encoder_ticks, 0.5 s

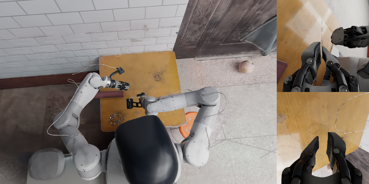R joints 2 -58 -26 -122 -37 14 62, 380 -26 174, 48 24 -84, 87 -6 48, 15. L joints 35 -55 -22 -70 -22 -33 -61, 451 50 217, -11 -86 -49, -64 -31 70, 1. Camera 55 3 1327, 30 -2 -95, -9 -100 -1
2074,1390,1753,665,1633,2203,2751,15,2447,1420,1800,1257,1799,1676,1357,1

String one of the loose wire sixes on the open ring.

2078,1446,1683,693,1640,2000,2690,16,2510,1574,1784,1003,1983,1778,1563,0
